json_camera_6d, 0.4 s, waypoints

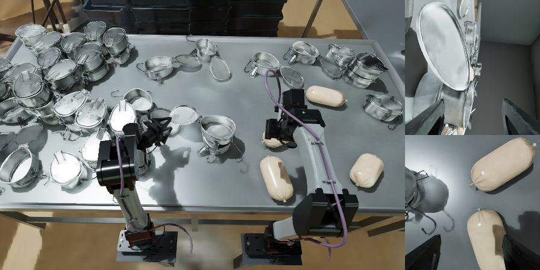R 272 -4 855, 4 15 99, 99 12 -6, 57. L -141 -45 987, 67 -53 51, 5 -66 -75, 53. Camera 969, 2 -54 -84
{"right": {"position": [0.272, -0.004, 0.855], "rotation": [0.125, -0.982, 0.143, 0.991, 0.118, -0.058], "gripper": 0.057}, "left": {"position": [-0.141, -0.045, 0.987], "rotation": [-0.737, -0.534, 0.414, 0.052, -0.656, -0.753], "gripper": 0.053}}

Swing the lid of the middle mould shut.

{"right": {"position": [0.370, 0.060, 0.803], "rotation": [0.393, -0.906, 0.155, 0.914, 0.367, -0.172], "gripper": 0.057}, "left": {"position": [-0.139, -0.044, 0.990], "rotation": [-0.744, -0.524, 0.414, 0.045, -0.658, -0.752], "gripper": 0.055}}
